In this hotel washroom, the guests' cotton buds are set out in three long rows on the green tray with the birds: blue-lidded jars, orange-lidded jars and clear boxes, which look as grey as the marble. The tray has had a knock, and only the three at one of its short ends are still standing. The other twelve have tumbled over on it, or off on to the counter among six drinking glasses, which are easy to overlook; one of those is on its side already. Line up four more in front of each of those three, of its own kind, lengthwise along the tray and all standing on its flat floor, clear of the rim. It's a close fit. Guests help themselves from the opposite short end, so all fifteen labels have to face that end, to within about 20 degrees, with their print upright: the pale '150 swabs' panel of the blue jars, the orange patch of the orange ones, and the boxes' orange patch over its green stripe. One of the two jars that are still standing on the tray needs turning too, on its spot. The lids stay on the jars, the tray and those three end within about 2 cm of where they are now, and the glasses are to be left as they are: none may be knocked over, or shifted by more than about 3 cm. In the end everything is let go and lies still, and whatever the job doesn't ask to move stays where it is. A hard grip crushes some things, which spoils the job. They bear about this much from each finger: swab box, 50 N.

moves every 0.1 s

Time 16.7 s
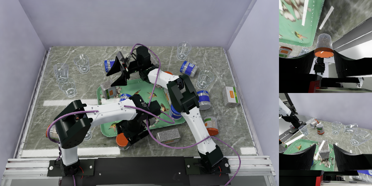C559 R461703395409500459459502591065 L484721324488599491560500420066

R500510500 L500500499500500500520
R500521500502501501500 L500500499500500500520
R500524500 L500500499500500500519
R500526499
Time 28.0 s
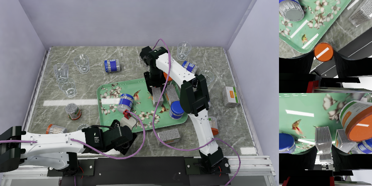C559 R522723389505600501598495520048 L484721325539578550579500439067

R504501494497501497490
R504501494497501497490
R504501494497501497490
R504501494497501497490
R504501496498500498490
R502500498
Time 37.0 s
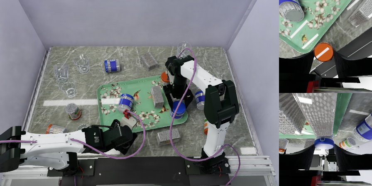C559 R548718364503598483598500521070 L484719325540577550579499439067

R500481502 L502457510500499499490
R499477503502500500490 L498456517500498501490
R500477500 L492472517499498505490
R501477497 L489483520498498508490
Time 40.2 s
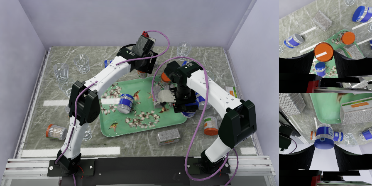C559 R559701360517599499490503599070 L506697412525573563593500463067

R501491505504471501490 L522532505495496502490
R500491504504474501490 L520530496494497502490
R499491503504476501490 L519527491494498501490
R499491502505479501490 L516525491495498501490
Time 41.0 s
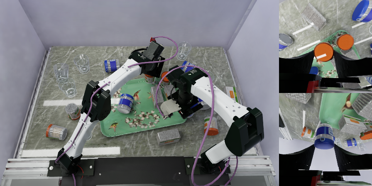C559 R558702360514599505446503584070 L516709414523577559594499466067

R485496498504469500490 L499508497498498502490
R480500500505469501490 L498513495498498502490
R479501502505471501490 L497518493498498502490
R483499504505478501490 L497519493498499503490
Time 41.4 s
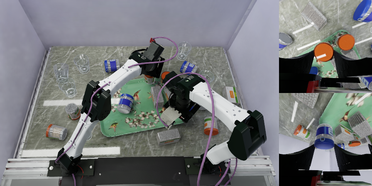C559 R553705359512599508425504566070 L515712413521578559595499467067

R488499507505483502490 L498517492
R491500508505488502490 L501505495
R493502507504490501490 L501502496
R495499505504493501490 L500501497
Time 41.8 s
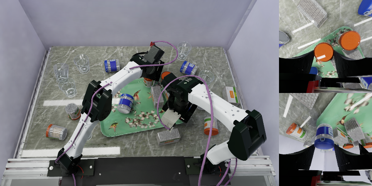C559 R551707361510599510418502557070 L515716412520580557594501467067

R495499505504494501490 L500499497
R495501505503494501490 L500497497
R496502504503495501490 L500496497502499499490
R497500503502496501490 L502496496
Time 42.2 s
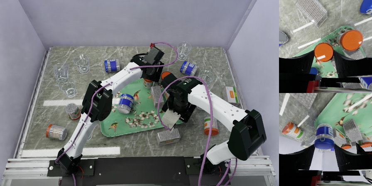C559 R550708362509599512416501553070 L514717411519580557594501467067

R498498502502497501490 L505492495502500498490
R498497502 L506490496502500498490
R498497501 L504491496502500498490
R499497501 L502491497
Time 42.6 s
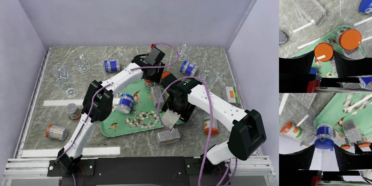C559 R550709362509599512415501552070 L516718411519580557594501467067

R499497501 L501491498
R500497500 L501491498
R500497500 L501491498
R500497500 L500491498
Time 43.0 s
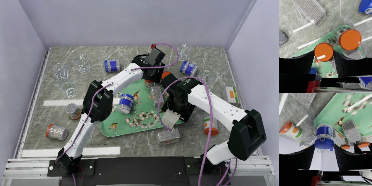C559 R549709362509599512414501552070 L516718411520580557594500467067

R500497500 L500491498
R500497500 L500489499
R500497500 L501490501
L501494501
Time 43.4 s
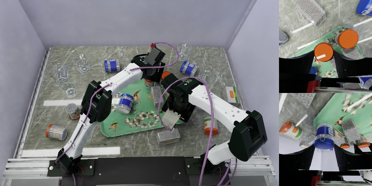C559 R549708362508599513414500552070 L516715410520579558594500467067

hold
L500503500
L500503500
L500503500
L500503500
L500503500
L500503500
L500503500
L500503500
L500503500
L500503500
L500503500
L500503500
L500503500
R501507502 L501508499
R501513504500501499490 L502512499
R501514505 L502512499
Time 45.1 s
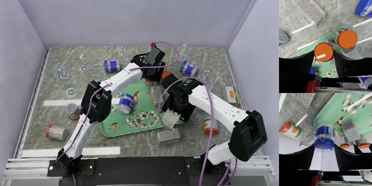C559 R550708362508599514414500552070 L516714410521578559595500467068

R501516506 L503516498
R501517507 L502520498498500501490
R501514506 L501520497
R501515505 L501518498
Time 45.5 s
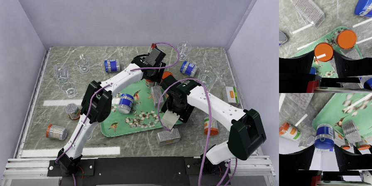C559 R549711363508599514414500551070 L517715410521578559594499467068

R500514505 L502519498
R500513504 L502519498
R500514504 L502520498
R500514504 L502520498
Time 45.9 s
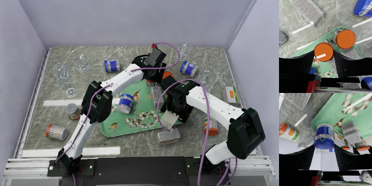C559 R549713364508599514414500551070 L518715410522578559594499467068

R500515504 L501519498499499501490
R500514503 L502518499
R500512503 L501517499
R501510503 L500515499
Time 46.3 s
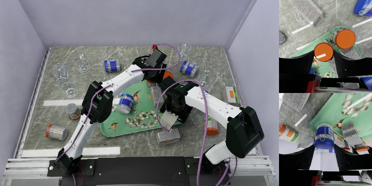C559 R548715364508599514414500551070 L518716409522578559594499467068

R502508502 L499515500
R502508502 L499515500
R503508501 L498514499
R503508501 L499511499
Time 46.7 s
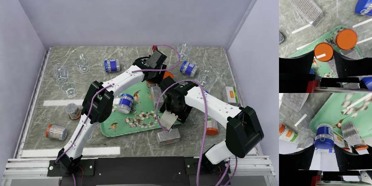C559 R548715364508599514414500551070 L518719409521578559595499468068

R502507501 L499508499
R501504501 L500502500
L500502500
L500502499
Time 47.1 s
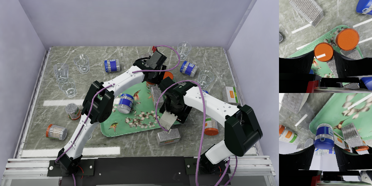C559 R548717365509599514414500551070 L518719409521578559595499468068

L500502499
L499502499
L499502499
L500502499
L500502499
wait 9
L500501499500500500520
L499501499500500500520
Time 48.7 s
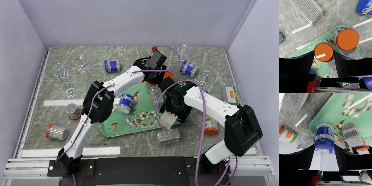C559 R548717365509599514414500552070 L518720409520578559595500468076

L499501499500500500519
L499498500
L500493500
L500492500
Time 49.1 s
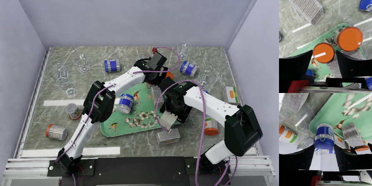C559 R548717365509599514414500552070 L518722409520579558595500468086

L500492500
R500500500500499500517 L500492500
R500500499500499500517 L500491501
R500500499500499500516 L501490501
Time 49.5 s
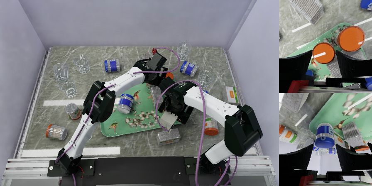C559 R548717365509599514414501551084 L518723409519579558595500468086

L501489501
L501489501
L501490501
L501490501
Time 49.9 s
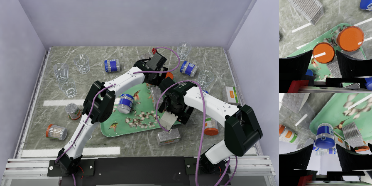C559 R549717365509599514414501551086 L518722409520579558595500468086

L501492501
L501495501
L502487503501500499500
L504478505502500498500
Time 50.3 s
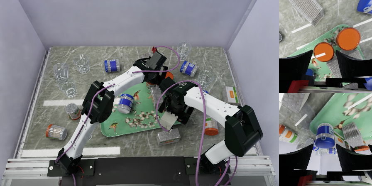C559 R549717365509599514414501551086 L518719409520578559595499468086

L504467505
L503461504
R497489500501500501500 L490463496495501499500
R495478500502501502500 L478468488488501499500
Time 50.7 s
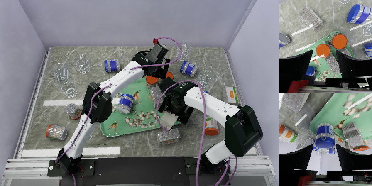C559 R549716364509599514414500551086 L520706410524575561594496467086

R495467499502502502500 L466481479481501500500
R494458499503503503500 L458487474478501500500
R499460506502510503500 L453497470476500502500
R506467510501517503500 L454503466475501503500
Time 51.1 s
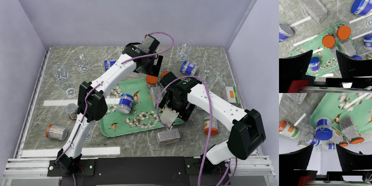C559 R548706365506598517415496553086 L509700405524584548594491468086

R509478511500518502500 L466507470478502503500
R511487517500521502500 L468514469478502503500
R511493521499523503500 L468518469477503504500
R510494532502526505500 L464519469476502504500
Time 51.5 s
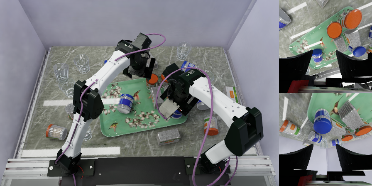C559 R551701371507598517426494567086 L500702398522592532595487470086

R510493541505528507500 L462517470475502503500
R510495544506529508500 L464519471475501503500
R510496547507529508500 L467520471476501503500
R509498548507528509500 L474522473477502503500
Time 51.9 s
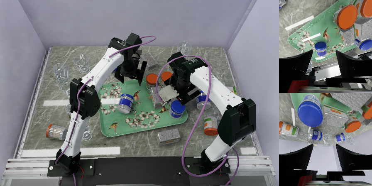C559 R557700382508598519447488584086 L490705392520597515595484474086

R508499547507527509500 L478523475478502503500
R509501548507527509500 L482521478480502502500
R509502549508527509500 L484524481481501502500
R509504551509528508500 L485526483482501503500
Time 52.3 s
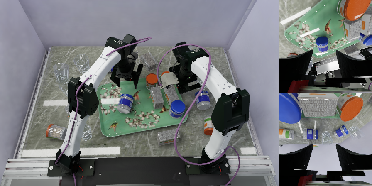C559 R562700394509597522470482594086 L486705388520598505595482475086

R509505552509529508500 L487529484482500504500
R510506553510529507500 L489531484482500505500
R511507553510530506500 L490533485483500505500
R512510549509530505500 L492530487485500505500
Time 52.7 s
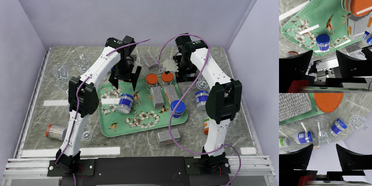C559 R565702408510596525496475597086 L484708386518598498595482476086

R511511546509530504500 L493526489487500504500
R510513539507529504500 L494523490488500504500
R510513533506527503500 L494523491489500503500
R509513528506524503500 L495523492489500503500
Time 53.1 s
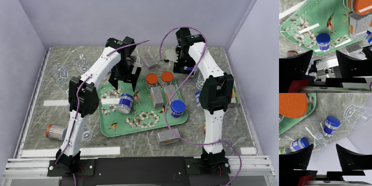C559 R567706419513595528517470594086 L484708385517598497595482476086

R508513524505522503500 L495522492489500503500
R506512520504520503500 L495520493490500503500
R504511520504518503500 L496514495493500502500
R503511517504515503500 L498504498
